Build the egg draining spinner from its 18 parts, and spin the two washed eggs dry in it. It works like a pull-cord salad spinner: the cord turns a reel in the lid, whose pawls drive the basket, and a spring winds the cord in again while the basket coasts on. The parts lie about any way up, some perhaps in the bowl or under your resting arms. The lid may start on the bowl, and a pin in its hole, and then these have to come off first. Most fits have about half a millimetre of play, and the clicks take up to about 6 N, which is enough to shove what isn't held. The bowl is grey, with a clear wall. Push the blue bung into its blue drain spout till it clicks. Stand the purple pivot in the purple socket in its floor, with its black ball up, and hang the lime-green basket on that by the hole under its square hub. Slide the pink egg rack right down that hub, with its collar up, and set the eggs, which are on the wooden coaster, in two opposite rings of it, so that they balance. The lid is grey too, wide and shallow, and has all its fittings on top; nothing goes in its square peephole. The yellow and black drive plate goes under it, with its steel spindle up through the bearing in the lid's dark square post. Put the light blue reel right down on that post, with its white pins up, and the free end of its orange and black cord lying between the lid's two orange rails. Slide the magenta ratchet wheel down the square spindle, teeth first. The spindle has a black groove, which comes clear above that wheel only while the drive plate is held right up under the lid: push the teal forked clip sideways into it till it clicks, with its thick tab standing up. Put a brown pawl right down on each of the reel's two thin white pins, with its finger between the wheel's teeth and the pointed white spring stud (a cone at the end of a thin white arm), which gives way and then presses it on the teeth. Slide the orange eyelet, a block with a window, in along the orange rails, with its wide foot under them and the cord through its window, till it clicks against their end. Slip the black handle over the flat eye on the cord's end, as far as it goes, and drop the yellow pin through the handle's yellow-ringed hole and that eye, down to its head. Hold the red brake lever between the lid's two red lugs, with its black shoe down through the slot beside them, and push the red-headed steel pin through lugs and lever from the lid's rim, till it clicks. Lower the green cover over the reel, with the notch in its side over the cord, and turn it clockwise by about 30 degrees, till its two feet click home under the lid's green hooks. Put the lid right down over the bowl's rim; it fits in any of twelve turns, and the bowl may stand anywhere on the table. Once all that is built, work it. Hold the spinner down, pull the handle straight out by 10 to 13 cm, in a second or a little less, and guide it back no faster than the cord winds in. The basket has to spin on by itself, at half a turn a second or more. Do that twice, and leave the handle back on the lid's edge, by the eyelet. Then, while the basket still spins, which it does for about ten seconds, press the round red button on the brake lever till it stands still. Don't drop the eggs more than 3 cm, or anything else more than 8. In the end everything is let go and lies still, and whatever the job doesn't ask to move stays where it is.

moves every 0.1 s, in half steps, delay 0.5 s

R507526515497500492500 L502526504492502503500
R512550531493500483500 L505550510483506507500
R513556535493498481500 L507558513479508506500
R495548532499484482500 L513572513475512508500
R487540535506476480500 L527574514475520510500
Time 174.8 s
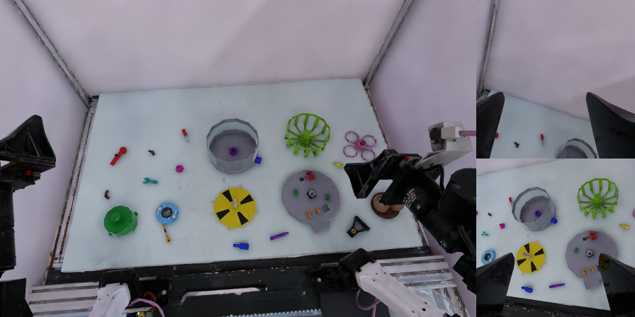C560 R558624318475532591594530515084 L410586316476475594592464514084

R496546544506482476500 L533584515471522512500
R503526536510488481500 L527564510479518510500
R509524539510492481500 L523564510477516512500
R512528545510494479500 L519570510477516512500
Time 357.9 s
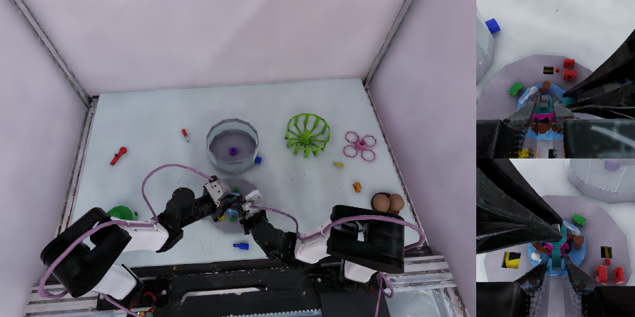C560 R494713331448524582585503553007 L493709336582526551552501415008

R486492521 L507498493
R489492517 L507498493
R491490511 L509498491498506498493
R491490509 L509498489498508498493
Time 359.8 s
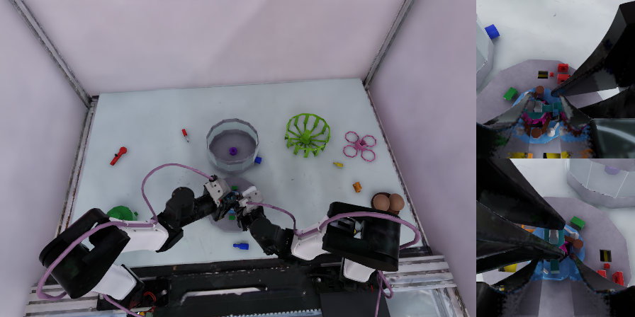C560 R493714333448525582585502553023 L495706336584523548550501413022

R488484503 L479530508495490510500
R490484503502500506500 L484524505495492508500
R492486503502500506500 L488520501496496506500
R496488502 L494516498496500504500
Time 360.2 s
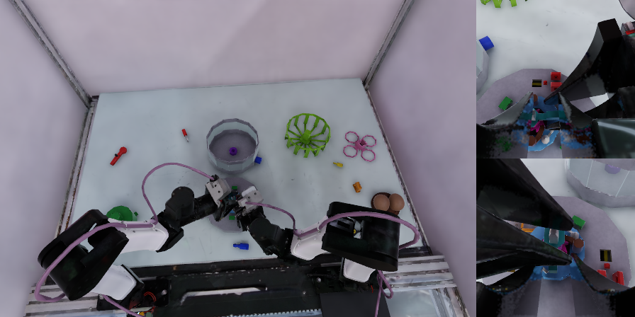C560 R493714333449525582585501553025 L496704335586521547548501412023

R496488500 L498512496
R496488500 L500508494
R496488502 L503504492
R496490502 L503504492
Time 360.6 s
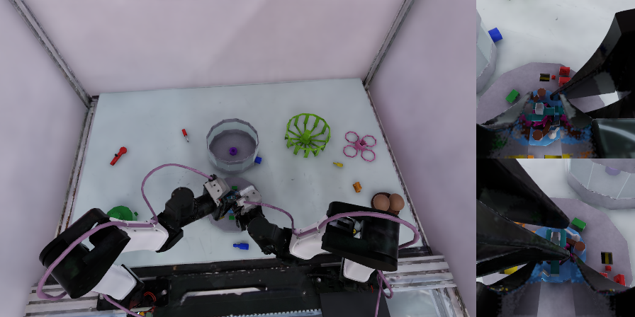C560 R492714333449526582585501553025 L494706337583523551552501415023

R496490500 L503504492
R494490500 L503504492
R494490500 L503504492
R496490502 L503504492
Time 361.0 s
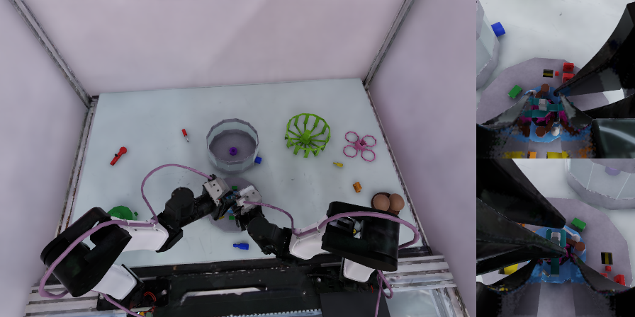C560 R492714333449526582585501553025 L493708337582524552554501416023

R496490502 L503504492
R496490500 L502504494
R503490488 L495496492
R510492477 L487488489498502502500
R516480471 L475474482
R527470466 L470460477
R537462469 L475466488
R546468472498506494500 L484484495
R575500488489510481500 L492506499496496504500
R600538500480512470500 L496506506
R596576502477508460500 L499486516504494498500
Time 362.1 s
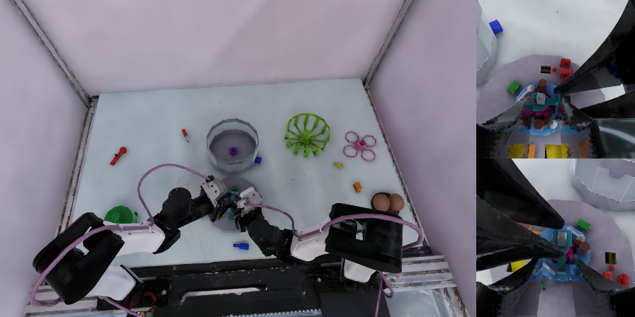C560 R491710331446523581584503554025 L491706335583525551552501415023

R608608505472506452500 L502470524510492495500
R583624493472500448500 L502468526513492493500
R593626493468498447500 L502466526513490493500
R601616494466498451500 L502468524513492493500
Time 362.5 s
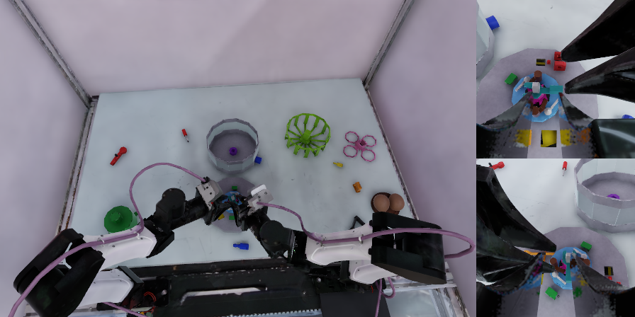C560 R493693329445512583583514553025 L488705332583529547550499413023

R617614497464500453506 L502470522510494495500
R595612490467498457506 L503476514506496495500
R592618481462494455500 L501486508
R594628480458492452500 L500494502
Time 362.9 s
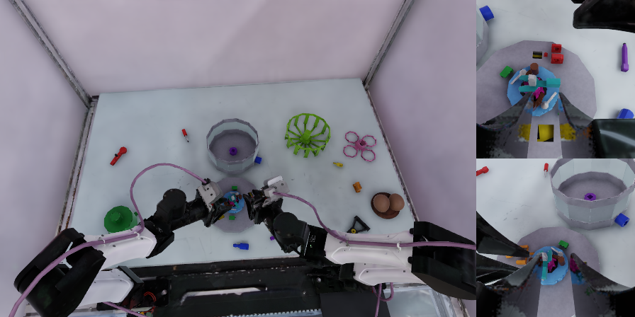C560 R503691332450516585587515548025 L488707331583530547550498413023

R582624475460492455506
R592614477459494457506
R590618473455492456500
R606620476452492454500
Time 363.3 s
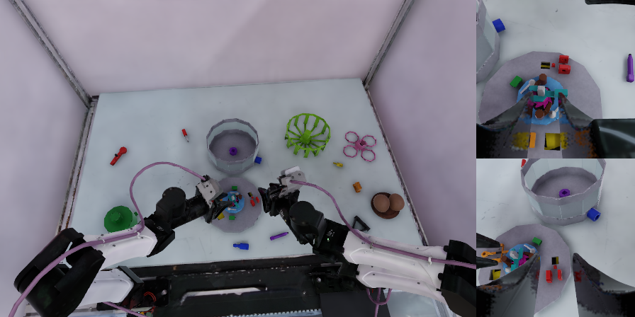C560 R514691337455522587589515543030 L489703334582526551552501415023

R614612481451494458506
R605606472449490462506 L498504498
R595598470447488466500 L498504498
R587586469446486470500 L498504498
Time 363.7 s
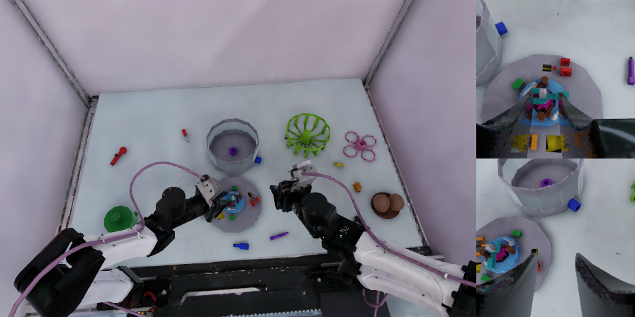C560 R524693340458530586591513540035 L489703334582525551553501415023

R583578469446484476500 L498504498
R579580468446484478500 L498504498
R577582464443484481500 L498504498
R571580462443486485500 L498504498
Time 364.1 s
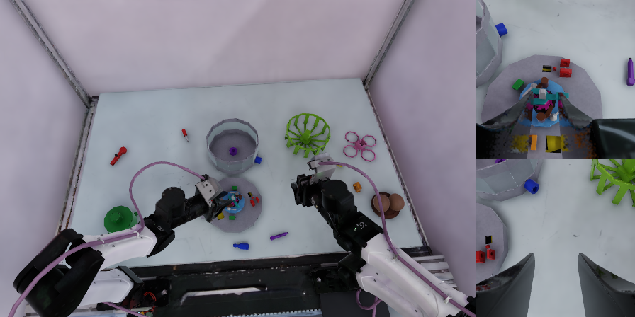C560 R542698344469542585595507531041 L489702334582525551553501415023

R569574461445486490500 L500506496
R567570465448488492500 L500504496
R567572465448488496500 L500506496
R563574463448490498500 L498506498
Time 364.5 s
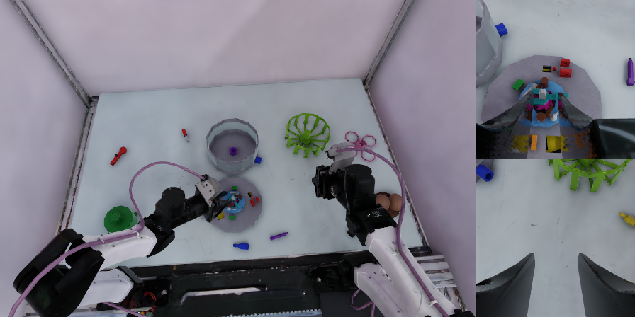C560 R559700348478553581597501526041 L489702334582525551553501415023

R557572462448490500500 L498506498
R545568460452490502500 L498506498
R531566458455490504500 L500506498
R520564453459492509500 L500506496
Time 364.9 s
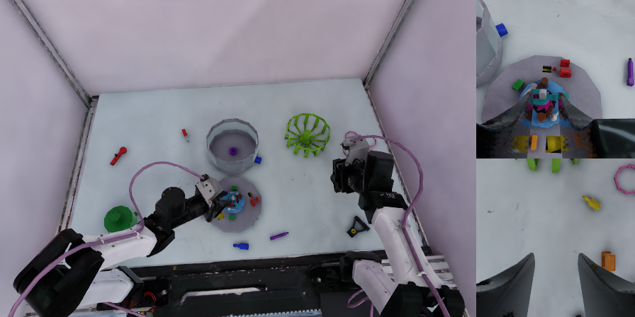C560 R574703352485565574597497523041 L489702334582525551553501415023

R506560452461492511500 L500504498
R498556452463492513500 L498504498
R492554451465492513500
R488554451465494515500
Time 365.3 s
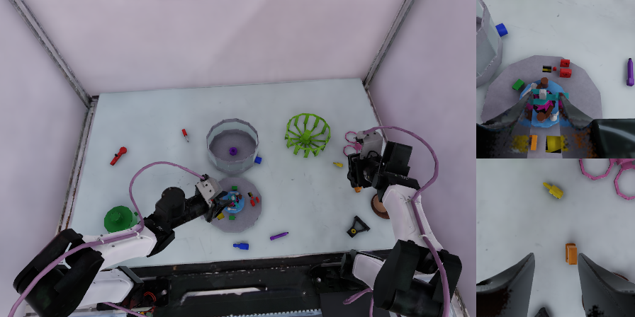C560 R588706355491574567598493520041 L489702334582525551553501415023

R486554449465494515500
R486554449465494515500
R486552449465496515500
R484552447467496515500
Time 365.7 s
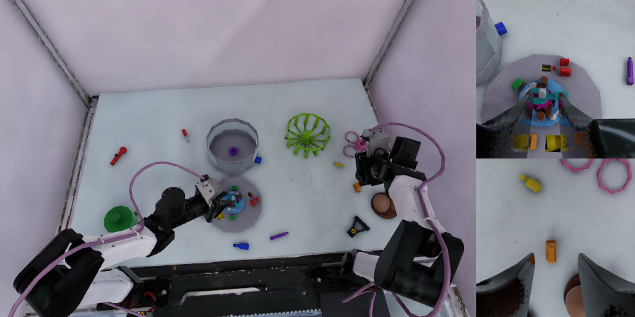C560 R594708356494577563597491520041 L489703334582525551553501415023

R478552446466496517500
R474550444468496518500
R472548444468496518500
R470548443468496518500
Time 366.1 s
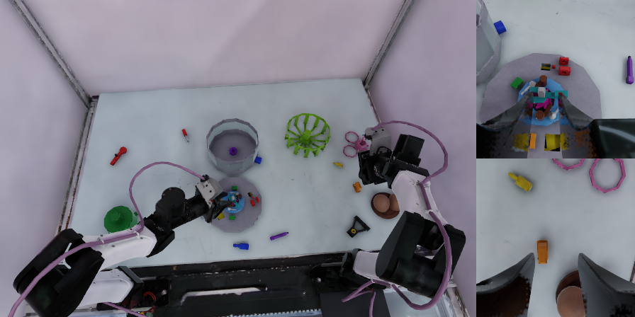C560 R597709357495579561597490521041 L489703334582526551552500415023

R468548445468496518500
R468548445470496518500
R470544447471496516500
R472534454477496514500
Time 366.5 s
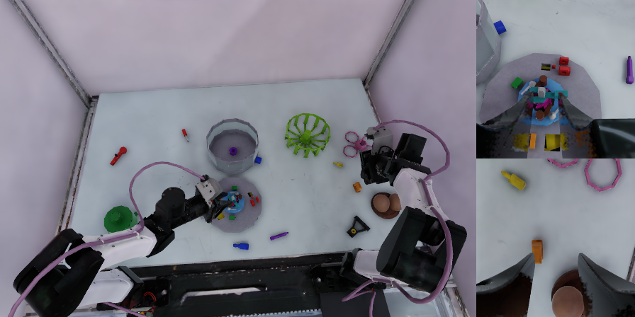C560 R599709357495580560597490520041 L489703334582526551552500415023

R475524460481496513500
R480518468485498509500
R486514475489500507500
R491510483494500504500
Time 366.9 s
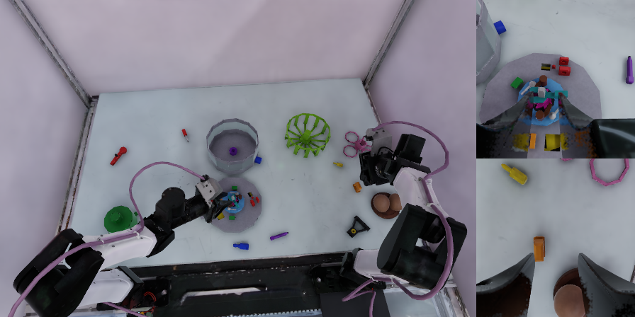C560 R598712355494582557597493521041 L489703334582526551552500415023

R495508490
R498506494
R498504496
hold
